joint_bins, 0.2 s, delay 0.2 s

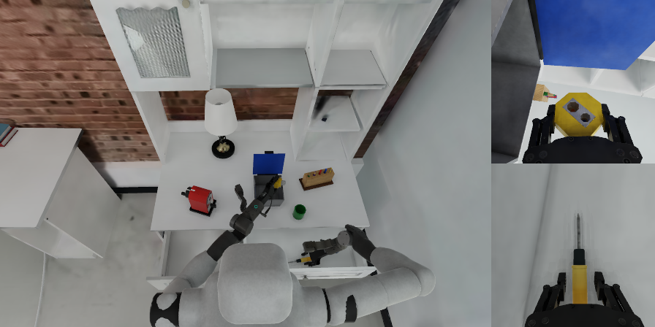R joints 57 72 -105 -88 21 -17 43, 258 -279 -127, -8 56 -82, 99 15 1, 37. L joints -20 6 45 -93 -116 -11 12, 525 -138 148, 78 -63 -4, 13 10 99, 54. Camera -96 25 1195, 57 -2 -82, -2 -100 1

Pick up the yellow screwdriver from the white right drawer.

127 126 128 130 128 128 127 133 128 128 128 128 128 128 128 48
